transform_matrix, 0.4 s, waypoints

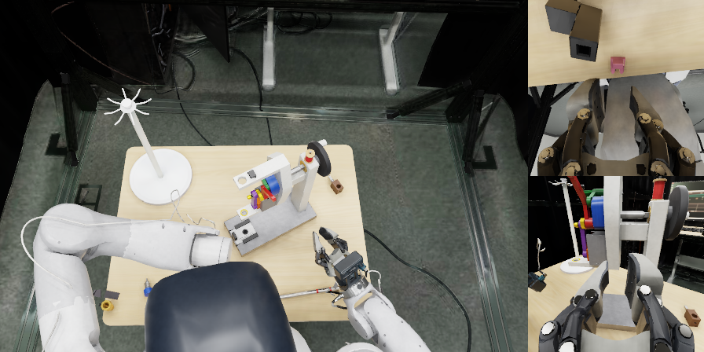R 351 -210 260, 79 53 29, 55 -83 1, 18. L 228 68 72, -25 3 -97, -13 -99 0, 30. Camera 17 -44 1255, 44 -3 -90, -1 -100 2
right matrix: -0.249 0.555 0.794 0.351 -0.157 -0.832 0.532 -0.210 0.956 0.008 0.294 0.260; gripper: 0.018
left matrix: 0.960 -0.127 -0.249 0.228 -0.123 -0.992 0.030 0.068 -0.250 0.002 -0.968 0.072; gripper: 0.030

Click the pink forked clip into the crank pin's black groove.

right matrix: -0.250 0.555 0.794 0.351 -0.157 -0.832 0.532 -0.210 0.956 0.008 0.295 0.260; gripper: 0.019
left matrix: 0.956 -0.134 -0.260 0.223 -0.130 -0.991 0.033 0.068 -0.262 0.002 -0.965 0.062
